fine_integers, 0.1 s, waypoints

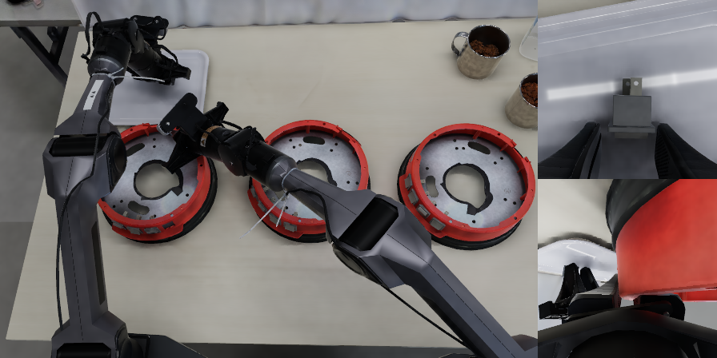R 421 257 67, 45 68 -58, -83 55 0, 13. L 579 324 22, 30 -4 -95, -18 -98 -2, 35. Camera 0 1 853, 38 8 -92, 6 -100 -7
42099,25692,6668,-10583,19793,5500,1266,57858,32383,2230,30827,-2894,4761,3545

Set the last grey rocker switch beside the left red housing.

41120,25570,4908,-11048,20178,5358,0,57754,32380,2337,30796,-2931,4958,3472
